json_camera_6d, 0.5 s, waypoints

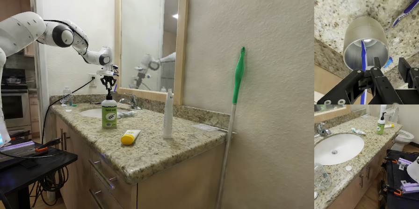R -421 -140 1387, -9 89 44, -99 -12 4, 35. Camera 221, 4 -99 -15
{"arm": {"position": [-0.421, -0.140, 1.387], "rotation": [-0.094, 0.436, -0.895, -0.992, -0.121, 0.045], "gripper": 0.035}}

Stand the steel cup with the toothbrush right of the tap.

{"arm": {"position": [-0.427, -0.104, 1.400], "rotation": [-0.117, 0.438, -0.891, -0.988, -0.141, 0.061], "gripper": 0.034}}
